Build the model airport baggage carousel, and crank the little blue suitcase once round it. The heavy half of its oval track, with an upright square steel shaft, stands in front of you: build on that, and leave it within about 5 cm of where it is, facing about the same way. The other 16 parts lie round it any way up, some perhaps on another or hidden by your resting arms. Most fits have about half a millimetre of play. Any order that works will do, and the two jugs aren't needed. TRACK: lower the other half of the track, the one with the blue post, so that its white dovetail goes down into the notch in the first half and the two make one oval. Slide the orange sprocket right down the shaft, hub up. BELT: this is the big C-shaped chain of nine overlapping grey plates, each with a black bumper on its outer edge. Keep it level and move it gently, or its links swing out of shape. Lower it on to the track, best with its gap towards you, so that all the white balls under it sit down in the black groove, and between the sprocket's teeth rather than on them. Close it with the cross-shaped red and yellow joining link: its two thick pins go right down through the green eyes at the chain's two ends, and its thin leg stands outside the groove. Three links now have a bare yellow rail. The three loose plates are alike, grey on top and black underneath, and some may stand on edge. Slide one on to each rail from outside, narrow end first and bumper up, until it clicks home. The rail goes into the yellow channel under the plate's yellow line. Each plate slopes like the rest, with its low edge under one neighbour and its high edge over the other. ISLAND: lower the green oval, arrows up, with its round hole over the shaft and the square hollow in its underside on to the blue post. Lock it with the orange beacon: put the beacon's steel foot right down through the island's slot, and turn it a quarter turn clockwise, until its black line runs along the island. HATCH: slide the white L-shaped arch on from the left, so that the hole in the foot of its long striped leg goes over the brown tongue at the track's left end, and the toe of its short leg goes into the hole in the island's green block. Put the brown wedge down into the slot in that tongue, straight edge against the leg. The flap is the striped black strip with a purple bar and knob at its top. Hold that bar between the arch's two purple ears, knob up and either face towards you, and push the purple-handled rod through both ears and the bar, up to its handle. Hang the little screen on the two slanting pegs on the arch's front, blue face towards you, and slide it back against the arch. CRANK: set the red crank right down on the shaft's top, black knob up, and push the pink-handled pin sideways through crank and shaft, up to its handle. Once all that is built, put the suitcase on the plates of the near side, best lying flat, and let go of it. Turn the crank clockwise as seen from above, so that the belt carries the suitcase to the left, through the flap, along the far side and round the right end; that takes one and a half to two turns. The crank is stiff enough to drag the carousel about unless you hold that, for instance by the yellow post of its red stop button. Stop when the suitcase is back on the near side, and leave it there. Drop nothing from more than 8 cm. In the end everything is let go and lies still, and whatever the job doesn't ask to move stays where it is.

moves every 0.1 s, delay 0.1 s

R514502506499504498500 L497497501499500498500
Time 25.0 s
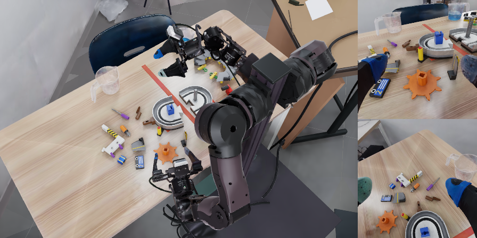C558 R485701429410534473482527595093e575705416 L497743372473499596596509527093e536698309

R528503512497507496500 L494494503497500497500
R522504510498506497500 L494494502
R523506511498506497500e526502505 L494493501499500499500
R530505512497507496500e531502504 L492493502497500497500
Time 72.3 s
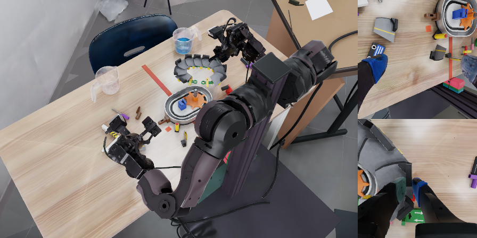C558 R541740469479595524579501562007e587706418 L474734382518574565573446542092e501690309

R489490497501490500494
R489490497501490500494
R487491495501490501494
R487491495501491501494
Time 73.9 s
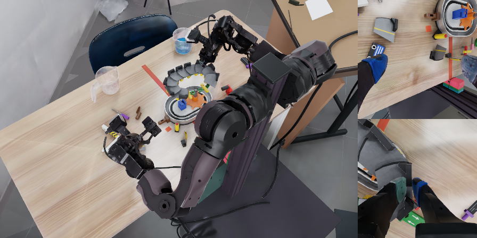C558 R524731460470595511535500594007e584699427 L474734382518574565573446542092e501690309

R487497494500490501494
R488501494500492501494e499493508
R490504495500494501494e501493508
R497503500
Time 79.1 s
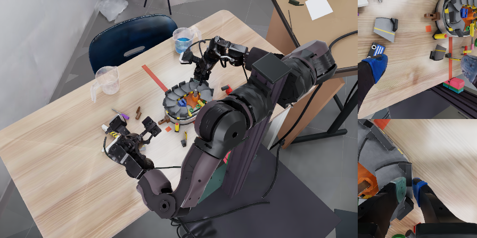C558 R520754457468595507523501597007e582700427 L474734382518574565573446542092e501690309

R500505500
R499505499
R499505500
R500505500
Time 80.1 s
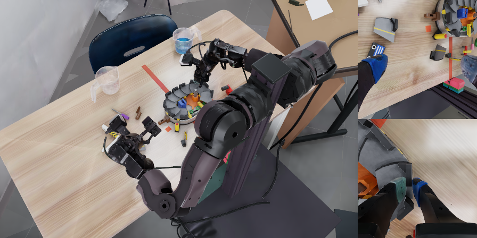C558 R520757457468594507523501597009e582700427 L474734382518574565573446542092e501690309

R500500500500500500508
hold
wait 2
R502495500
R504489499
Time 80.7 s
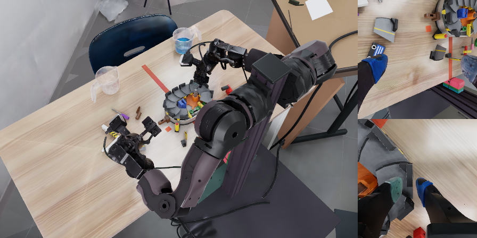C558 R519756457468594506522501598017e583700427 L474734382518574565573446542092e501690309

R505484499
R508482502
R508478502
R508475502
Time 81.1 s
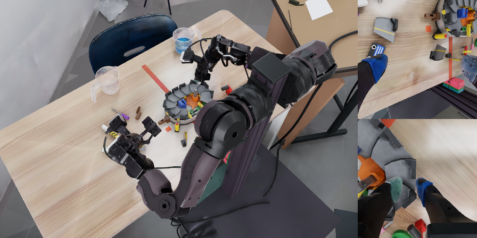C558 R521749456468594506521501598017e585699427 L474734382518574565573446542092e501690309

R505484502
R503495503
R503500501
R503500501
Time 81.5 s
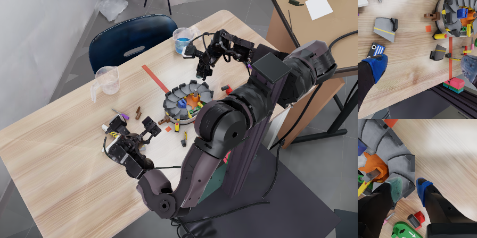C558 R522745456467594506521501598017e587699428 L474734382518574565573446542092e501690309

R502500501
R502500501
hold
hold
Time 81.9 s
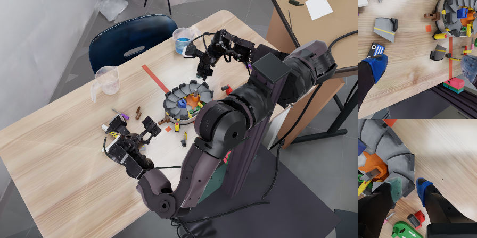C558 R522745456467594506522501598017e587699428 L474734382518574565573446542092e501690309

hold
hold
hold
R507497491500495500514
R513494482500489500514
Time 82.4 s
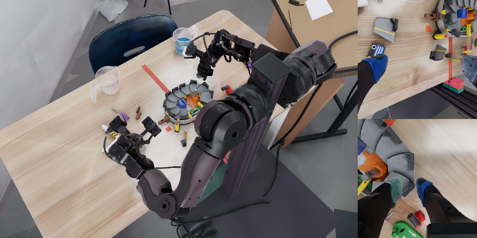C558 R523744455467594506520501598024e590699428 L474734382518574565573446542092e501690309

R520497475501485500507
R524501472501483500500
R519504479500488499500
R519506479500488498500
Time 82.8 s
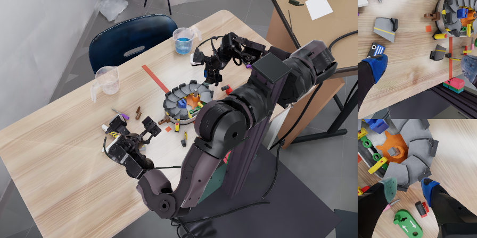C558 R530743446466594500501501600030e598699427 L474734382518574565573446542092e501690309

R520507473500484499500
R517507477500487499500
R519510477500488499500
R520511473500485500500
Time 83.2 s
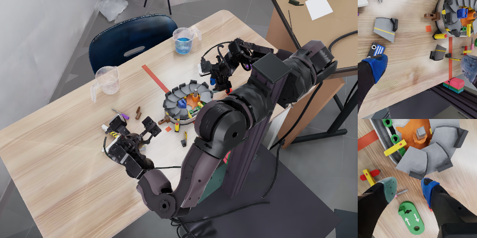C558 R536745438466594494484500599030e605698425 L474734382518574565573446542092e501690309

R520511476500487498500
R518512478500488498500e515490503
R515512480500488499500e513488505
R517511483500489498500
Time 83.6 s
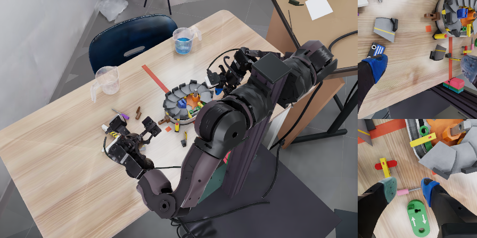C558 R542749428468594488467500594030e611696424 L474734382518574565573446542092e501690309

R513508487501492499500
R510508487500493499500
R508508489499494499500
R507507491499495500500e503492506
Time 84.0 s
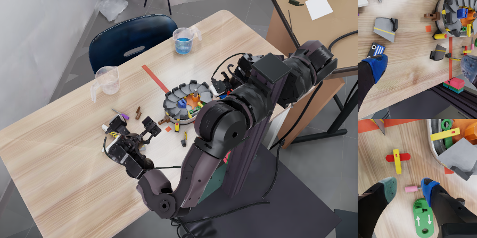C558 R546752425469594486458500591030e614694425 L474734382518574565573446542092e501690309

R506507493500496500500e502491508
R506505498501497499500
R503503499501497500500
R503504497501496500500
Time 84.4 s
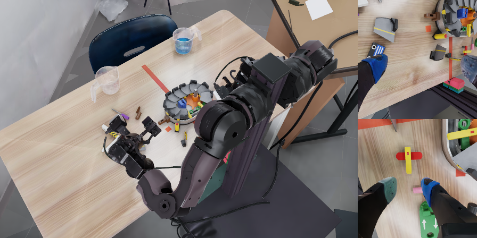C558 R548754422470594484454500589030e615692426 L474734382518574565573446542092e501690309

R503504496
R502503497
R502502498e499496505
R502502498e499496505
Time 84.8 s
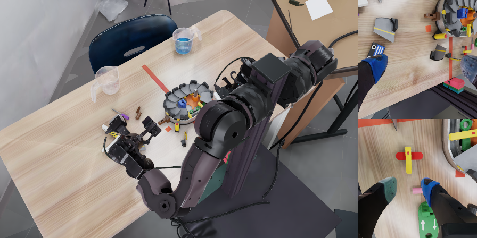C558 R549755420471594483452500588030e615692426 L474734382518574565573446542092e501690309

R500500502
R499499503
hold
hold
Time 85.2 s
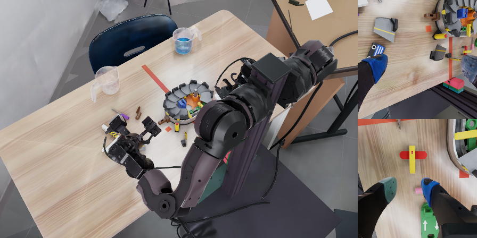C558 R549755421471594484452500588030e615691427 L474734382518574565573446542092e501690309

hold
hold
hold
hold
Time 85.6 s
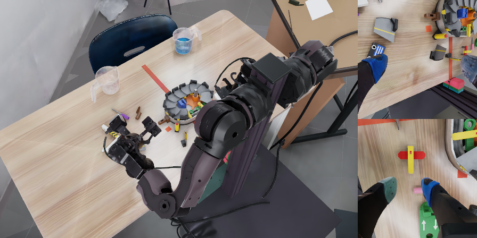C558 R549755421471594484452500588030e615691427 L474734382518574565573446542092e501690309

hold
R497507499
R494514498501500501500
R495511497
R495510495
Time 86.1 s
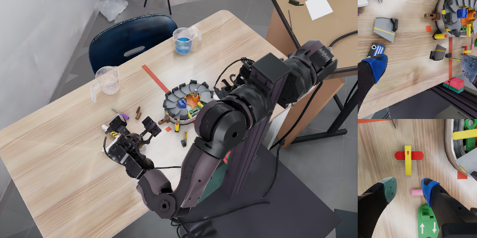C558 R547758421470594485452498587030e614692427 L474734382518574565573446542092e501690309

R496512496
R496512496e492502503
R498507496e494499505
R497504501
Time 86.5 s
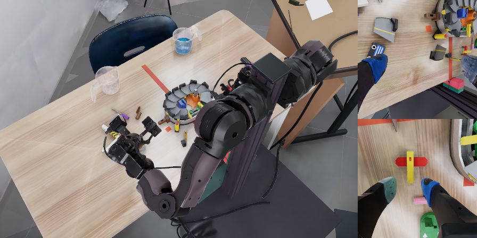C558 R547762419470594485451499587030e612694427 L474734382518574565573446542092e501690309

R496505501
R497507499
R496507498
R496508498
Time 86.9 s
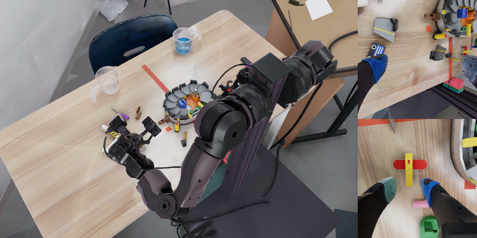C558 R546764420470594485452499588030e610694427 L474734382518574565573446542092e501690309

R497505498500500500470
R498502499500500500470
R499500500500500500485
R499501500501500500493
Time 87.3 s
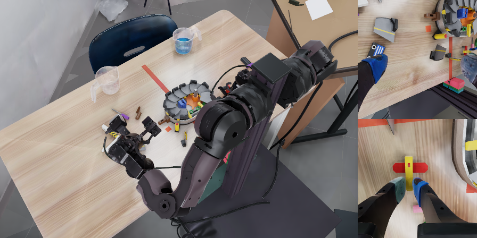C558 R545765419470594485452499587008e610695427 L474734382518574565573446542092e501690309

R499501500500500500493
R499500499500500500493
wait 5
R500488500500501500493
R499476500
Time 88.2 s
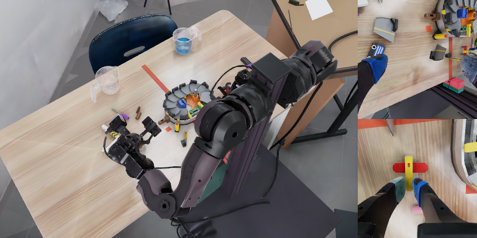C558 R545764419471595485452499588008e610695427 L474734382518574565573446542092e501690309

R494474503500509501493
R490478508501516501493
R489483505500518500493
R488486502500519500493
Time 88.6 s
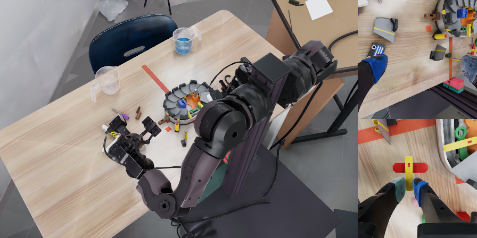C558 R542755421469595492469498595008e610694427 L474734382518574565573446542092e501690309

R487489499499518501493
R487490498498517501493
R489491499499517500493
R488491499499517501493
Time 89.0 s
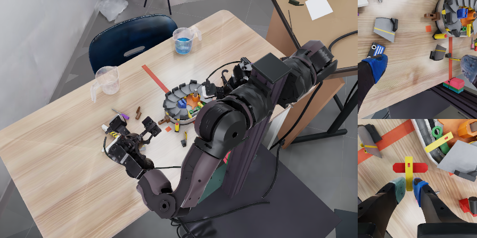C558 R538752422469595500496498600008e608697425 L474734382518574565573446542092e501690309

R487492499498517501493
R487492500499518500493
R486492500499519500493
R485492500499518501493
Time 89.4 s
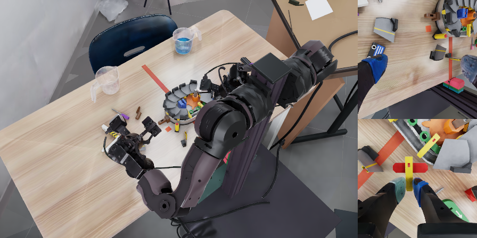C558 R534749422471595508526500597008e603701422 L474734382518574565573446542092e501690309

R486493501499518501493
R486494503500519501493
R485495503500519501493
R485495502499519501493
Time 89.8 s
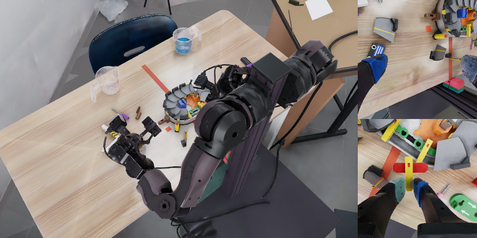C558 R530748422474595514548500588008e597704419 L474734382518574565573446542092e501690309

R486496503499519501493e480512481
R486496504500519500493e479513478
R487500497497520500493
R487502495497519500493
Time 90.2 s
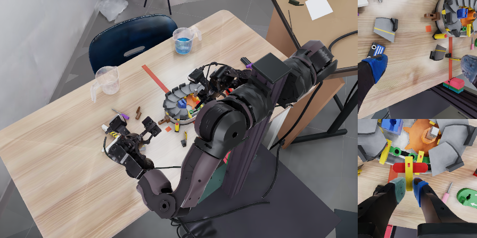C558 R525746424479595522571499571008e589708413 L474734382518574565573446542092e501690309

R488503500498518500493
R489506495496518500493
R493510493497512500493e483505464
R496511492497505500493e491503473
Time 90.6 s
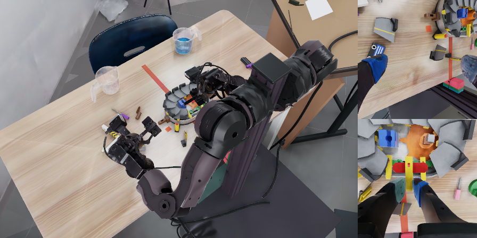C558 R520747425484595527585500553008e581711403 L474734382518574565573446542093e501690309

R500511494497502499493
R501510497
R501509500499502500493
R502510499e498500489
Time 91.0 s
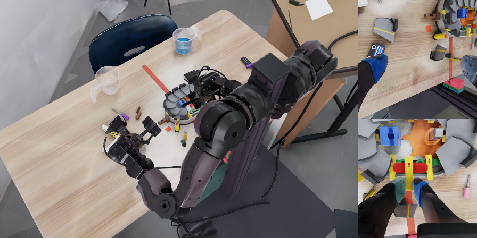C558 R520750424485596525586500551008e579711397 L474734382518574565573446542093e501690309

R502508499e497500488
R502506497
R501503498
R502502500
